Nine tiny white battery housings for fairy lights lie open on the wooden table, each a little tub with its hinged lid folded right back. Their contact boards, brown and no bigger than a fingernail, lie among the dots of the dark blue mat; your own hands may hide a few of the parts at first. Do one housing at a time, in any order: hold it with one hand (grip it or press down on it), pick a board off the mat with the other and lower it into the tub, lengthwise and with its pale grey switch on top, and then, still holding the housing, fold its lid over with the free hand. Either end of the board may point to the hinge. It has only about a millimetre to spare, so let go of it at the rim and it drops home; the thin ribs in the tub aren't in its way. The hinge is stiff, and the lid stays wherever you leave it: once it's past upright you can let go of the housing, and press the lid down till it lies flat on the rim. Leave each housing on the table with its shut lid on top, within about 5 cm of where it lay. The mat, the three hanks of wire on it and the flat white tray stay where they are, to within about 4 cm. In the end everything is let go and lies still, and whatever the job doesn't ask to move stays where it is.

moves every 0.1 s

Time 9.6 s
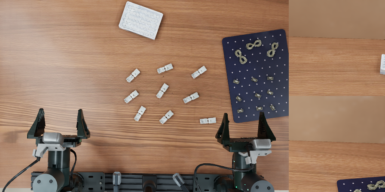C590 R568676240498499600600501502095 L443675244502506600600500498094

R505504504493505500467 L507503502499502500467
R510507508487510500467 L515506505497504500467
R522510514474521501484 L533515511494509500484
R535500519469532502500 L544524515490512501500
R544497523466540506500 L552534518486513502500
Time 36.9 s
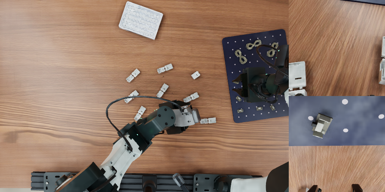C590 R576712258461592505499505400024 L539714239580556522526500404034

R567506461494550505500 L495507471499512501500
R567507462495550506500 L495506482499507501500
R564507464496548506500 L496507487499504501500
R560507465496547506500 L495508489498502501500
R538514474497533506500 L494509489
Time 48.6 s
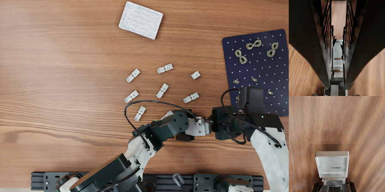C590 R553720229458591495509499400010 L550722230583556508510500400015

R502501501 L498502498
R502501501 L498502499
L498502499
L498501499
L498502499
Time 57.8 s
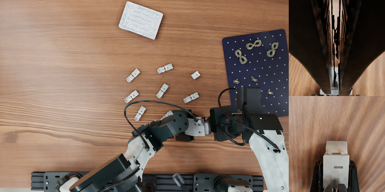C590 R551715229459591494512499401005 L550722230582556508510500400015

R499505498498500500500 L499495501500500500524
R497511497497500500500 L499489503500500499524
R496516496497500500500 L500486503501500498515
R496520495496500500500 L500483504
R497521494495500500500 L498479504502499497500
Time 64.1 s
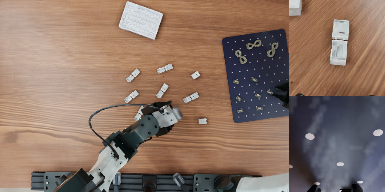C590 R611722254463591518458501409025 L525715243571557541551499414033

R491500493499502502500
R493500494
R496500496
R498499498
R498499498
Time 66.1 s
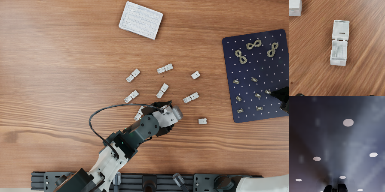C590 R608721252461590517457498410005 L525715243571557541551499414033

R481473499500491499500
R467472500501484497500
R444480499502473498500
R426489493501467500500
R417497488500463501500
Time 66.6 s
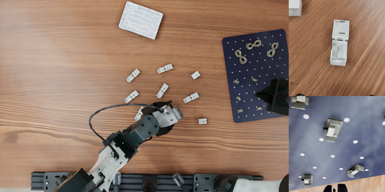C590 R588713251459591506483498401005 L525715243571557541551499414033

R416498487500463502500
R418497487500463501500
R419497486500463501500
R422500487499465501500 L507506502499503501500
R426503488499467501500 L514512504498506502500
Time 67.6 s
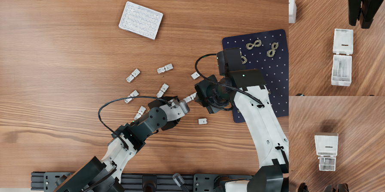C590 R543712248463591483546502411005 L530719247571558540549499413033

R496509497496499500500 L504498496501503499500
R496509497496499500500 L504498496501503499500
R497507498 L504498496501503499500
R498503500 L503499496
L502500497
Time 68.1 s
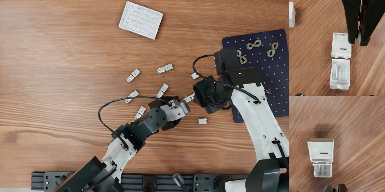C590 R542715247464591479547498412005 L531718247572557539548500412033

L501501497
R499499501 L500501498
R499499501 L500501498
R499499501
R499499501
R499499501
R499499501
R499499501
R499499501
hold
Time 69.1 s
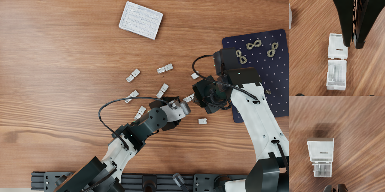C590 R542715247464591479547498412005 L531718246573557539547500412033

R506489504502502501519 L490496502500498500500
R512478506503504501519 L482491504500496500500
R534481509503511501510 L480490503500496500500
R556486511504518500500 L482486505501496499500
R573493512503522500500 L489488504
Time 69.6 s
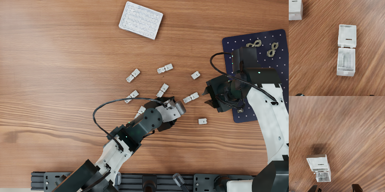C590 R553712250460590485533499406024 L527717246571557540549499413033

R578498509501522499500 L492492502
R579499507501522499500 L495494503
R579500508502521499500 L495494503
R579501508501521499500 L495494503
R579502508500521499500 L495493503
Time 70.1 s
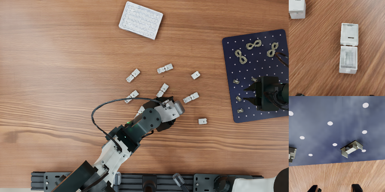C590 R585712252457590501496499400024 L526717246571557541550499413033

R577502507500520498500 L496494502
R575502506500520498500 L498496501
R551510502500512498500
R529519499500506499500
R511516497
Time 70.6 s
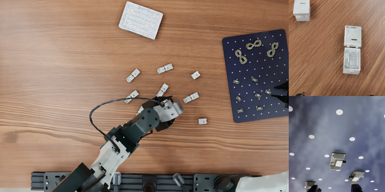C590 R607716254458590511475500403024 L526716247571557541550500414033

R505509496
R502503495
R502503495
R502503495
R502503495
R502502495
R501502495
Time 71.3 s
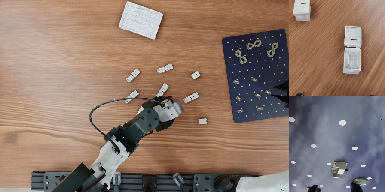C590 R608717254458590511475500403024 L525715247571557541550500414033

R500502496
R499502497
R500501498
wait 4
R499505500500507500500
R498509501500515500500
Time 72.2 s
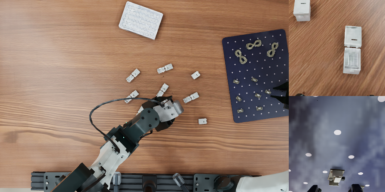C590 R608720253459591511474500404024 L525715247571557541550500414033

R497509500499514500500
R498504501499511500500
R499499503500506500500
R499499502500504500500
R499499502500503500500
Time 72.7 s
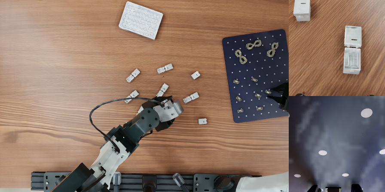C590 R607722253460591514465499406024 L525715247571557541550500414033

R499499502
R499499502
R499499502
R499499502
hold
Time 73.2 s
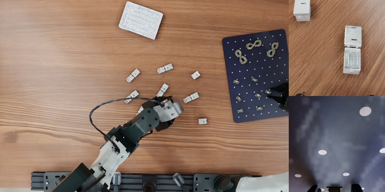C590 R607722253460591515463499407024 L525715247571557541550500414033

hold
hold
R500499500500500500484
R500500500500500500484
R499500498499500500493
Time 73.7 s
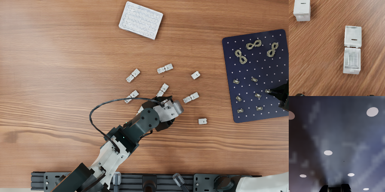C590 R608722254460590516462500407010 L525715247571557541550500414033

hold
R498489499499499500500
R497477501
R482472499500491499500
R470468502503485496500
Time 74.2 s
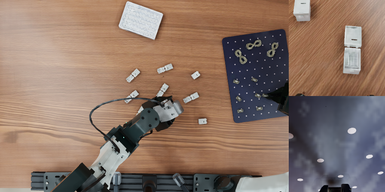C590 R603719251458590509465493406010 L525715247571557541550500414033

R448472504506475496500
R431481499506469498500
R421489493504466500500
R420491492504465500500
R421490491504465501500
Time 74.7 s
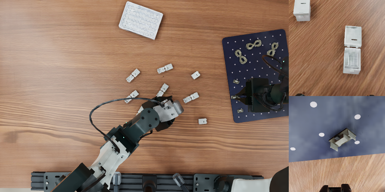C590 R573714250459591493507496400010 L525715247571557541550500414033

R421489490503465501500
R423492491502467502500 L509503495500503500500
R425494492502469502500 L517507489500506501500
R446500498503481502500 L520509493500505500500
R465506504504491503500 L520511501500503500500
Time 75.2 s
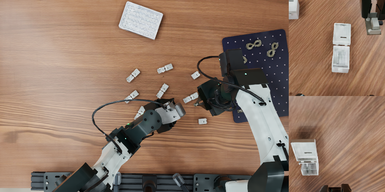C590 R544713246465591478547497412010 L527717245572558539548499412033

R483505507503498503500 L516508506
R492503503 L513502505
R493503499 L511500503
R493502500 L510500503
R493502500 L510501503
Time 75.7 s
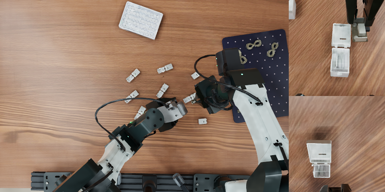C590 R543714247465592480547499411010 L529718246572558539548499412033

R493502500 L510501503
R494501501 L506501502
R496500502 L503501501
R497499502 L501500502
R498498502
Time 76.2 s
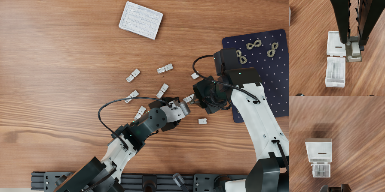C590 R542715247463591479547498412010 L531718246573557538547500412033

R499498502
R500499502
R500499502
R500499502
R500499502
R500499502
R500499502
R500499502
R500499502
R500499502 L505504503
R500499502 L509508506500501500500
R500499502 L511511507
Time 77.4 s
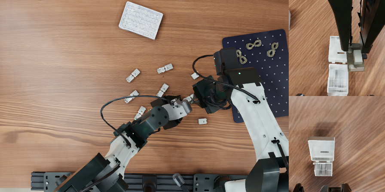C590 R541715247463590479547499412010 L533720247573557538547500412033

L511510505
L507506502
L504502500
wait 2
L501501498
L501501498
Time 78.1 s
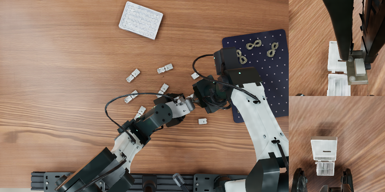C590 R541715248463591479547499412010 L535722249573557538546500411033

hold
hold
hold
R498503500500501500500 L500500500500500500474
R495506501500502500500 L499500500500500500474
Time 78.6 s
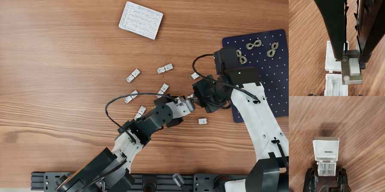C590 R541715248463591480547500412010 L535722248573557538546500411016

R493509501 L499502500500500500489
R493510498498503499500 L499504500500500500494
R496507496498503499500 L499504499500500501494
R499504494497503500500 L499504499500500501493
R501504493497502500500 L499504499
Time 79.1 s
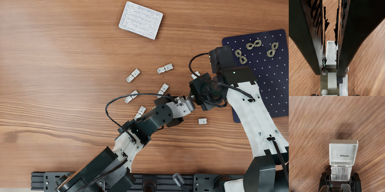C590 R539717250463591482546501411010 L536722249574556538546500411014

R501504493497502500500 L498504499
R501504493497502500500 L498503499
R501504493497501500500 L498504499
R501504493 L498503499
R501503493 L498503499
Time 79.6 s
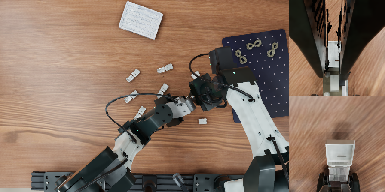C590 R539717249463591482545500411010 L536722249574556538546500411014

R501503495 L498503499
R501501497 L498503499
L498503499
L498503499
L498503499
R501503501 L498503499
R501506502 L498503499
R501507502 L498503499
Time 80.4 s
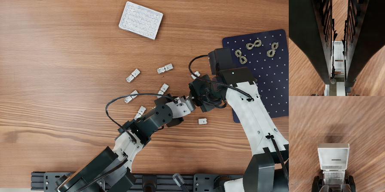C590 R539718248463591480545499411010 L536722249574556538546500411014

R501507502 L499503499
R501504503 L499502499
R501503503 L499502499
R501501503 L499502499
R501500503 L499502499
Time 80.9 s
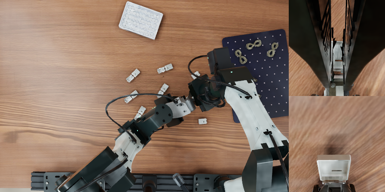C590 R539720249463590479545498411010 L536722249574556538546500411014

R501500502 L499502499
R501500502 L499502499
R501500502 L499502499
R501499502 L499502499
R501499501 L499502499
R501499502 L499502499
L499502499
L499502499
L499502499
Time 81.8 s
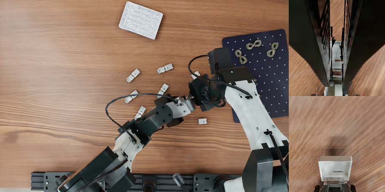C590 R539720249463590480545499411010 L536722249574556538546500411014

L499502499
L499502499
L499502499
R501501502 L499502499
R502502502 L499502499
R502501502 L499502499
R501501501
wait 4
L499502499
L499502499
hold
hold
L499502499
hold
L499501499
hold
hold
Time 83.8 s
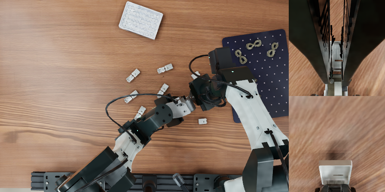C590 R539720249462590480545499411010 L536722249574556538546500411015

R500500500500500500508
R500500500500500500508
R500500500500500500505
hold
hold
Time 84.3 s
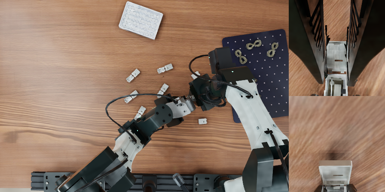C590 R539720249462590480545499411017 L536722249574556538546500411015

hold
R504497503500500499500
R509494505500500498500
R516493510501500498493
R523493513501500499493
R528495514501499500494
R530496513
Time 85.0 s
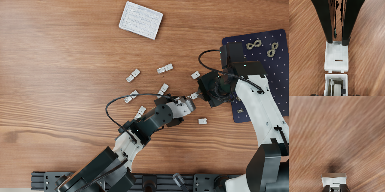C590 R547719252462590480543498410007 L536722249574556538546500411015

R521502509
R512508506502498500500
R502509502
R498509499501498500500
R495508497
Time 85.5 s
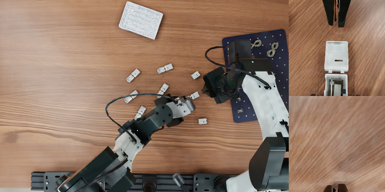C590 R550721255462591482545501411006 L536722249574556538546500411015

R493508494498500500500
R494507492497500500500
R495505491497500500500
R497505490496501500500
R497505490496501500500
R497505490496501499500
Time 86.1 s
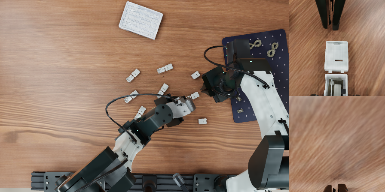C590 R550722256462591483545502411006 L536722249574556538546500411015

R497504490496501499500
R498503493
R499501496
R500501498
hold
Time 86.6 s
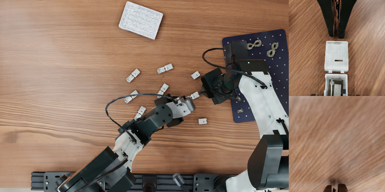C590 R549723254463591481544499410006 L536722249574556538546500411015

hold
hold
R495498499502500501500
R490495499503500503500
R488494497503500502500
R487494496
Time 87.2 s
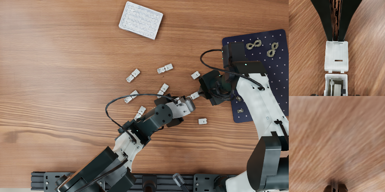C590 R547723254463591482544500410006 L536722249574556538546500411015

R490488496
R490482496
R490477498501500503500
R489473498501500504500
R487470499502499505500
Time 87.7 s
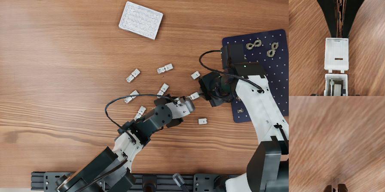C590 R547721252465592481543498410006 L536722248574556538546500411015

R486470500503499505500
R485472501503499505500
R487475505504500505500 L501500502
R489479507506501504500
R487481507507501503500 L501500502
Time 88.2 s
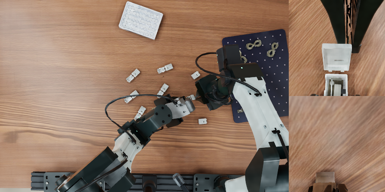C590 R544717249464590478545496411006 L536722248574556538546500411015

R485484504506501502500
R484489500504501502500
R485493496502501502500
R485495494
R489492497502502502500 L502500501
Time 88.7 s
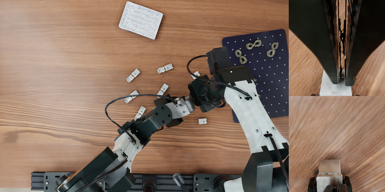C590 R539718247465591478546496411006 L536722248574556538546500411015

R493490500503502502500 L502500501
R495489502503501502500
R496489502503501502500 L502500501
R496489503503500503500
R496489503503500503500
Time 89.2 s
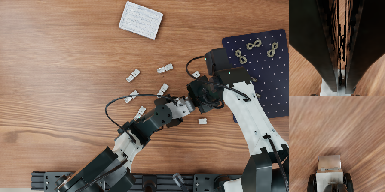C590 R538718247464591478545496411005 L536722248574556538546500411015

R497490503503500502500
R498493503503500502500
R499496502
hold
hold
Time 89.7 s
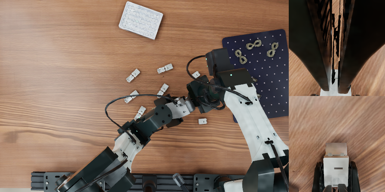C590 R537715248463591481545499410005 L536722248574556538546500411015

hold
hold
R499501499 L501494503500500499514
R497501498 L501489504500500498509
R497507497498500499500 L502485504501500497505
R497513496497500499500 L501483505
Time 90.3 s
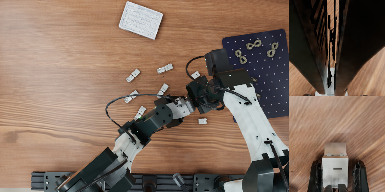C590 R536716248463591481545500411005 L536722248573557537545499411024

R498518496497500499500 L501481505502500497514
R498522494496500499500 L501479505502500497514
R498526493496500499500 L500478505503499497508
R498528492496501499500 L498476506504499496500
R499522492495501498500 L496472503504499496500
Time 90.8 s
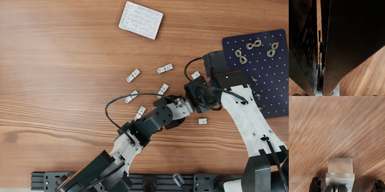C590 R535720248460590483545503410005 L534722246572560535545498411037

R501520491495500497500 L494468501505499495500
R503520490494500496500 L495472501505499495500
R503520490495499496500 L497475503505499495500
R504511496494500496500 L500475506506499495500
R506501502494501496500 L502475508506499494500
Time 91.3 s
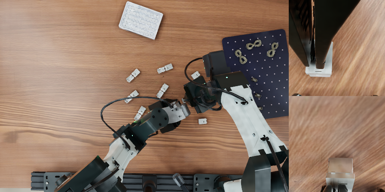C590 R535719248460590482544502410005 L530722243570562534545498411037

R507493504496500496500 L504475509506499494500
R507486508501499497500 L504475510506499494500
R506490511504499498500 L504475510506499494500
R505493511505499498500 L504475510506499494500
R504494511504499498500 L505476509506500494500
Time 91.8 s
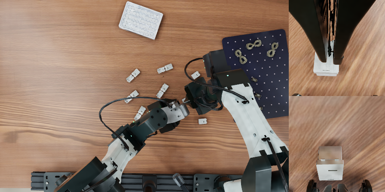C590 R535717246461589478545497410005 L530721244571561535546498411037

R504495511504499498500 L506479508505500495500
R504495511504499498500 L504487505503500497500
R504496511504499498500 L503494502
R504497509503500499500 L503496502
R503498505 L502497502
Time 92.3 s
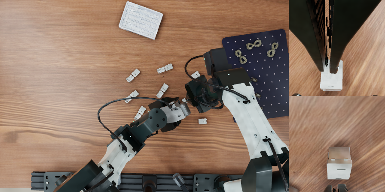C590 R536716248462590480545499411005 L531717245573558537546499411037

R502499503 L502497502
L502497502
L502497501
L502497501
L502498501
L502498501
L502499501
L502499501
hold
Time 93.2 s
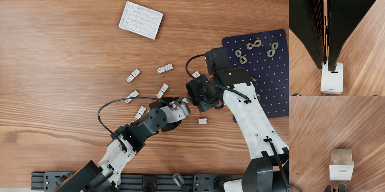C590 R536716249462591481545500411005 L531717245573557537546499411037

hold
hold
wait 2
R504491501500501500519 L496494503500500500495
R507483502500503500519 L491488506500500500495
R531487512502515500510 L468495520499501501500
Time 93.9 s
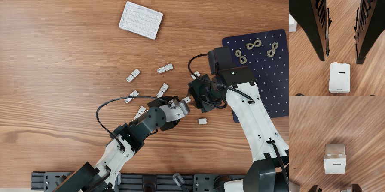C590 R539713249462591481542499409024 L529715248572557539547500412034

R554495520503525500500 L449505532498502501500
R573505524499534500500 L438510538498504501500
R577512521496537500500 L440509534498507500500
R576513520496538500500 L458506521499510499500
R575512522496539501500 L473504510500511498500
